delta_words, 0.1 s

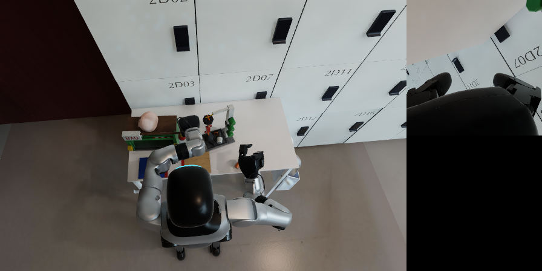R 197 956 415, 47 39 79, -61 -50 61, 57, tips -18 50 129, -19 117 126, -50 44 58. L -54 937 496, 12 99 2, -4 -1 100, 30, tips 10 64 123, 11 102 130, 46 41 54. Camera 1085, -2 89 46, 100 2 0

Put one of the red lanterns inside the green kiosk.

R right 0 tipaway 0 open 6t500500500i500499500 L right 13 up 1 away 3 tipright 4 close 30
